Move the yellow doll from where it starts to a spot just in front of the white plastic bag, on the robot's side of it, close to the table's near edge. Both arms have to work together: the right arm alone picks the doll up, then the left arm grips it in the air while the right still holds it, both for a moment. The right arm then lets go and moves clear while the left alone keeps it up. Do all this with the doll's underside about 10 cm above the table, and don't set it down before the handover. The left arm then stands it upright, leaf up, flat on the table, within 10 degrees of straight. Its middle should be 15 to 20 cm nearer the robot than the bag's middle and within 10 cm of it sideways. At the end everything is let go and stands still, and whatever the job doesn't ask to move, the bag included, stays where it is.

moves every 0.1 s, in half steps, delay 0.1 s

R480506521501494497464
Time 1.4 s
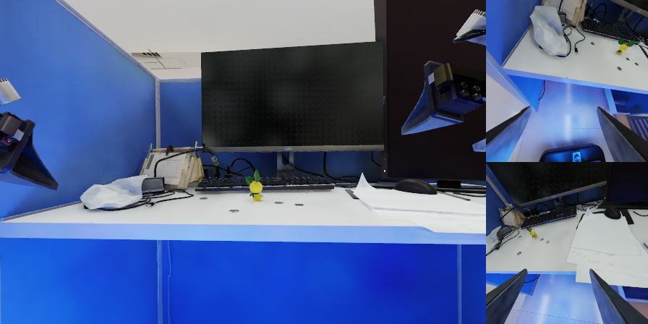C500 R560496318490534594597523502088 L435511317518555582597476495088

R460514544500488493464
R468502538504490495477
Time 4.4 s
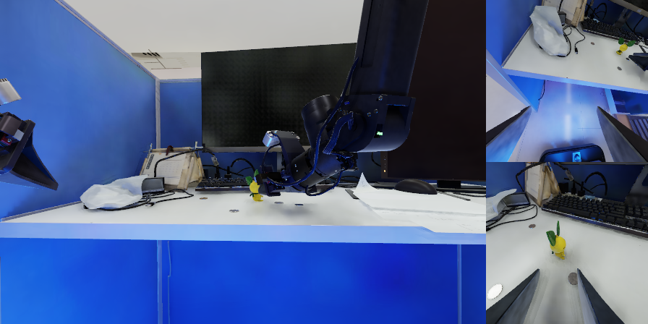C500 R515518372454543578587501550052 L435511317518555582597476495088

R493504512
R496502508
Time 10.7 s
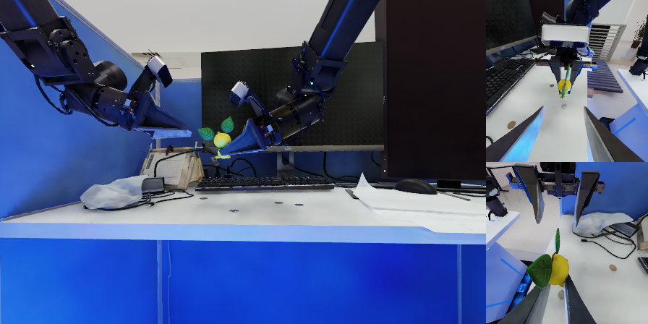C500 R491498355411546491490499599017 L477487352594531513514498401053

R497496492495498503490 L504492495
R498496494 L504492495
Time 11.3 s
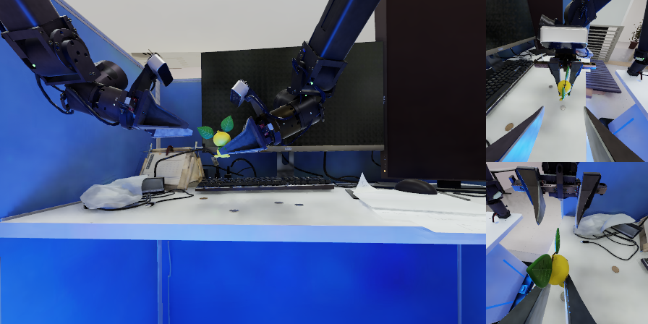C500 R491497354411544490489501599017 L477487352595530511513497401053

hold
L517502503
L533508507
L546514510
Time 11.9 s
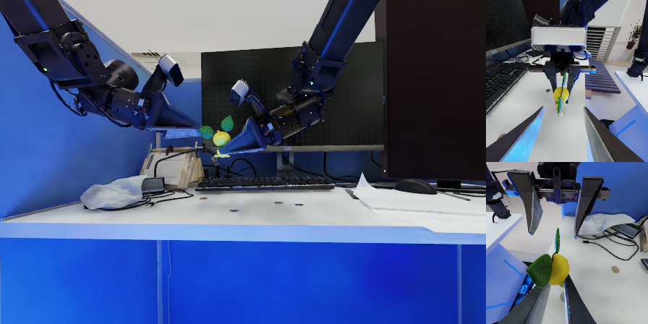C500 R491497354411544490489501599017 L484487352595529509511498401053

L527512515
L522510514
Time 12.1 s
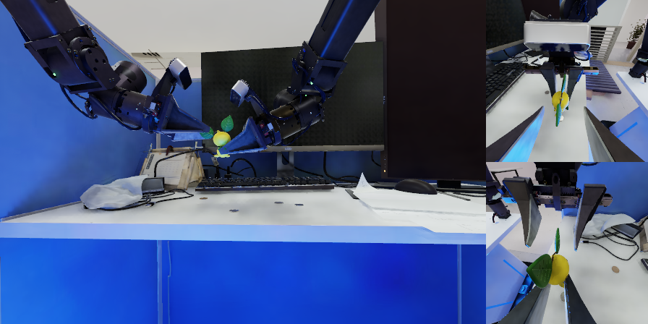C500 R491497354411544490489501599017 L487488352595529510511498401053

L518512512
L517512510
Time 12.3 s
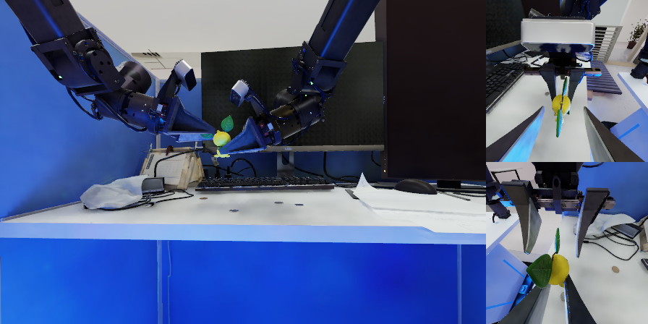C500 R491497354411544490489501599017 L489489353595529510511498401053

L514512510
L512510511
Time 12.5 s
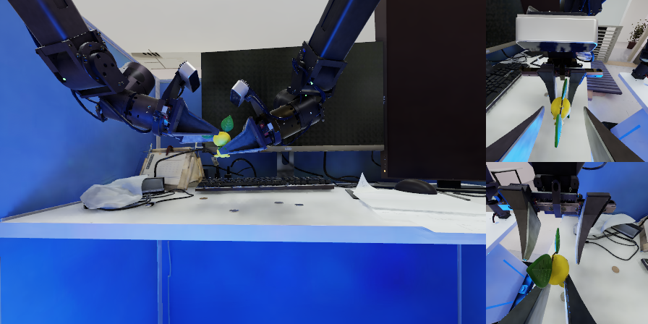C500 R491497354411544490489501599017 L491489353595529510511497401053

L514510510
L511508509
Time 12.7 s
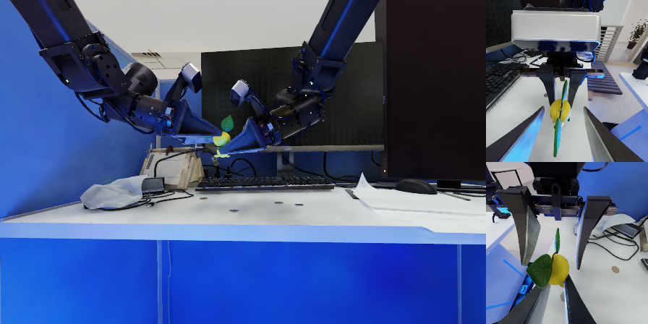C500 R491497354411544490489501599017 L492490353595529510511497401053

L507508510501496502460
L501506509501496502460
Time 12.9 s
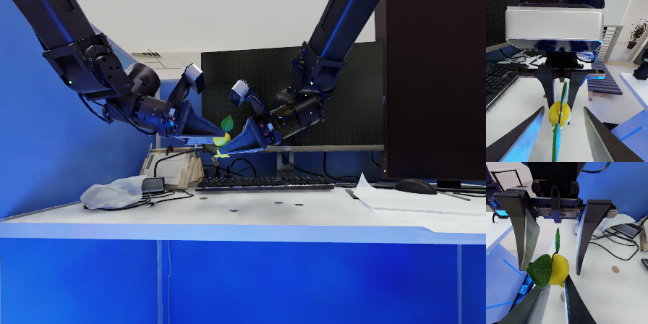C500 R491497354411544490489501599017 L493490353595529510511498401046

L499506510501496502461
L501506504500498500475
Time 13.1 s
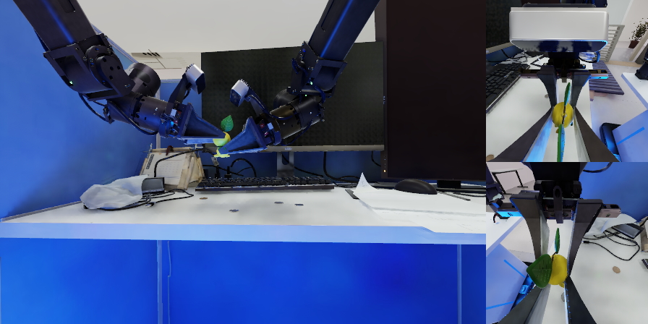C500 R491497354411544489489502599017 L493490354595530511512498401025

L501506504500498500476
L501504504500498500476
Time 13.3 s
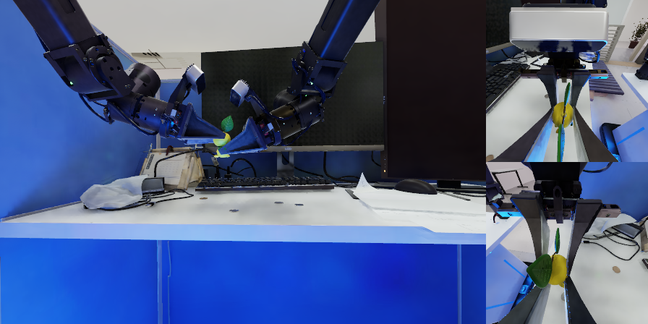C500 R491497354411544489489502599017 L493490354595529511512498401025

L499504503498498501476
L499504503
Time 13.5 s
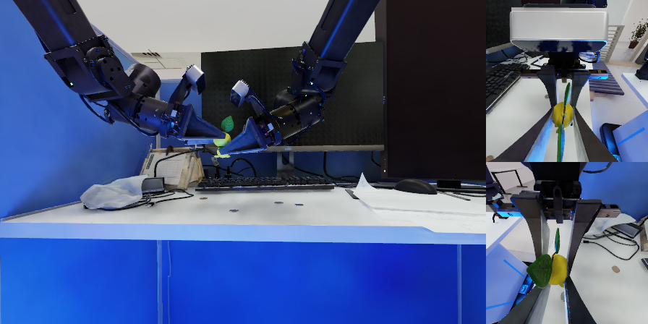C500 R491497354411544489489501599017 L493490354595529511512498401025

L499504503
L499504503
L498504501
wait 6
R498498501501500502524
R498498501501500502524
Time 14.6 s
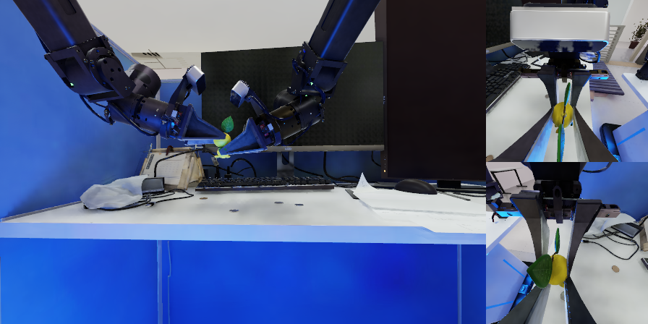C500 R491497354411544490489501599019 L493491354595530511512498401025

R499498498500500500519
R503502498 L502492496503504498490
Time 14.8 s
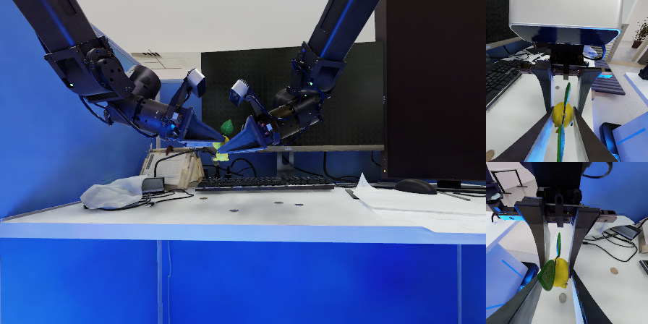C500 R490497354411543490488500599038 L493492355594531513514497401025

R503504498 L502492496503504498490
R503502501 L502492496502504496490
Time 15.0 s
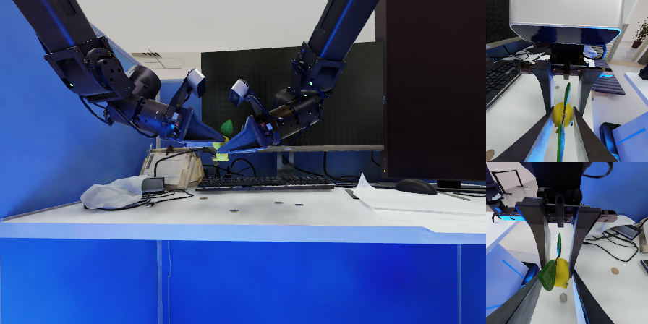C500 R490497354411544489488500599039 L493492355594531513514497401025

L502492496
R521494503 L502494499
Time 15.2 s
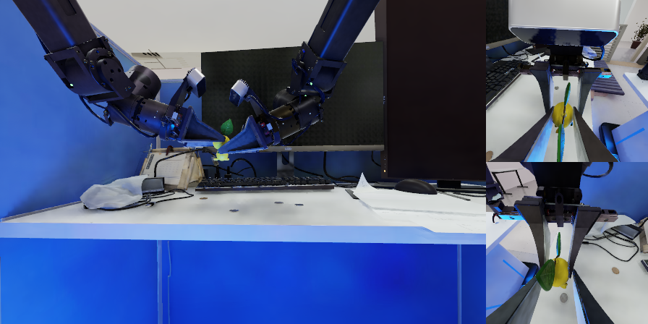C500 R491497354411544489488501599039 L493492354595530512513497401025

R538484506
R556472508
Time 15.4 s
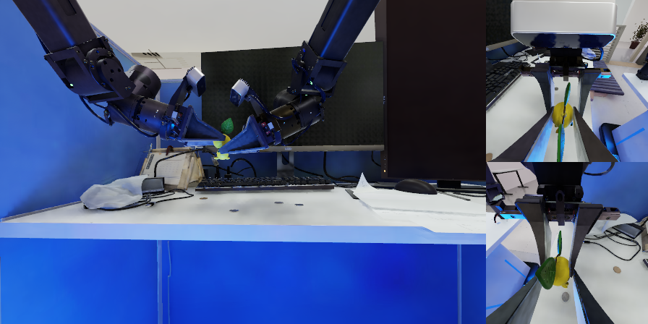C500 R492497353411544489489502599039 L493491354595530511513497401025

R566464509
R552470501
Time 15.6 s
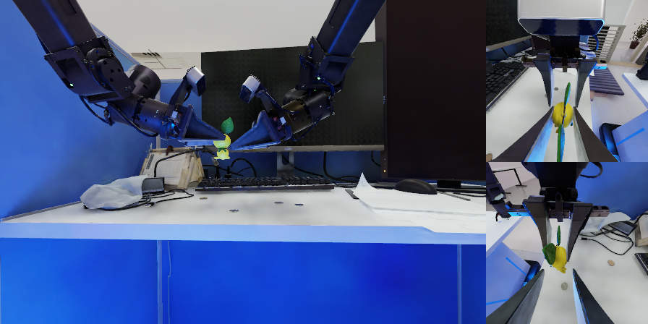C500 R498494355411545490490502599039 L493491354595530511513497401025

R553470500499496503540
R560468503499496503540
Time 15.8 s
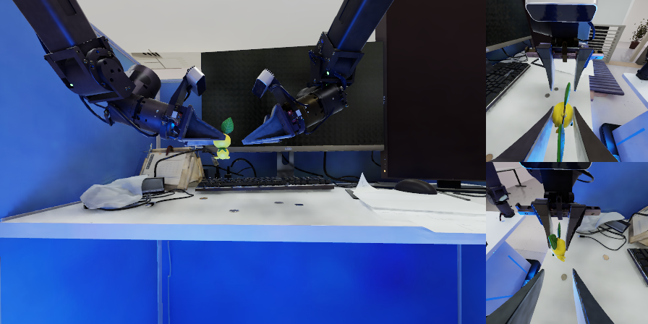C500 R503491356411545490490501599046 L493491354595530511513498401025

R548474499501496504535
R546484500497498502515 L475500495500490500490
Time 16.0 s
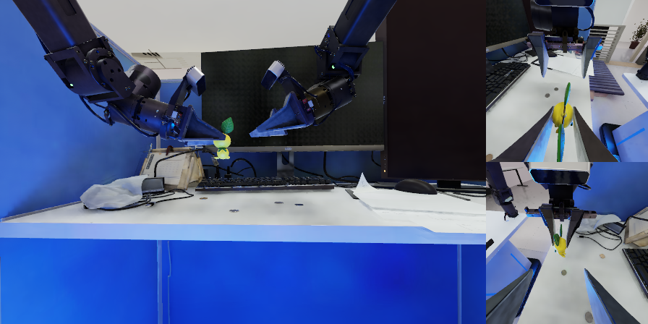C500 R509488357411545490489500599077 L493491354595530511512498401025

R542484501498498501505 L448500491500480500490
R525488498 L428498493501472502490
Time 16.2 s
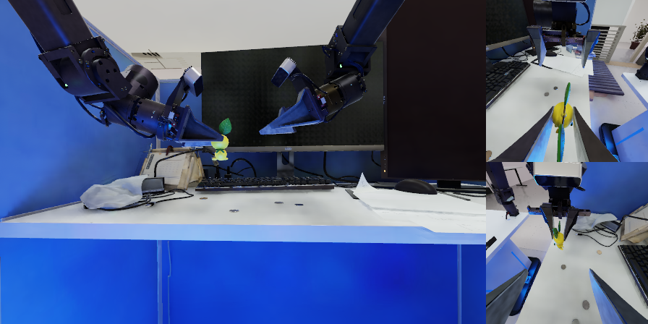C500 R513486357411545490489500599087 L491492352595530513515497401025

R511496498 L423498496503468501490
L430500496503470501490
